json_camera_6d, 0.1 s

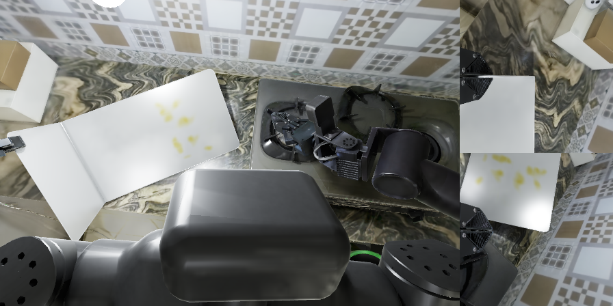R 133 -100 701, -48 -44 75, 80 -58 17, 0. L -526 -24 603, -19 -16 97, 92 -38 12, 3. Camera 959, 0 -28 -96
{"right": {"position": [0.133, -0.100, 0.701], "rotation": [-0.363, -0.683, -0.634, 0.796, -0.581, 0.170], "gripper": 0.000}, "left": {"position": [-0.526, -0.024, 0.603], "rotation": [-0.346, -0.912, -0.218, 0.919, -0.376, 0.115], "gripper": 0.003}}

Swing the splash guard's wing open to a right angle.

{"right": {"position": [0.133, -0.100, 0.701], "rotation": [-0.365, -0.682, -0.633, 0.795, -0.582, 0.169], "gripper": 0.000}, "left": {"position": [-0.527, -0.040, 0.602], "rotation": [-0.302, -0.918, -0.257, 0.935, -0.338, 0.109], "gripper": 0.000}}
